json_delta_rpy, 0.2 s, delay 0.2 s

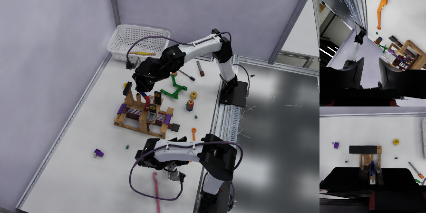R 416 -12 230, 76 -1 -65, -2 -100 0, 8. L 177 150 147, -36 -70 -61, 81 9 -57, 43. Camera 126 621 1074, 16 -55 -82, -96 -28 -1

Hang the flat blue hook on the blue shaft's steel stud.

{"right": {"position": {"x": -4.1, "y": -0.1, "z": 1.8}, "rotation": {"roll": 0.1, "pitch": -2.4, "yaw": -0.2}, "grip": 0.00}, "left": {"grip": 0.52}}
